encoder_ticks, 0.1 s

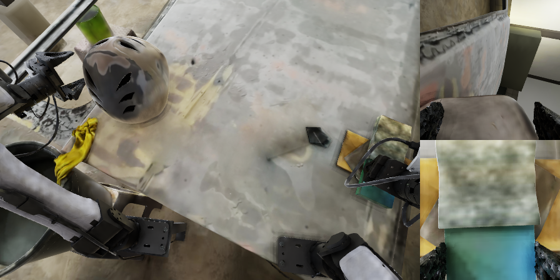R joints -44 66 28 -28 -13 -18, 196 -371 39, 43 -12 -89, -39 -92 -6, 75. L joints 47 120 70 3 67 -52, 418 453 100, 86 -43 -28, 31 -2 95, 83. Camera 53 0 552, 36 9 -93, 11 -99 -6
1544,2797,2369,1727,1901,1839,75,2587,3410,2841,2080,2810,1452,83

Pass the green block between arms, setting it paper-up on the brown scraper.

1538,2822,2344,1745,1902,1833,34,2589,3447,2829,2094,2823,1429,82
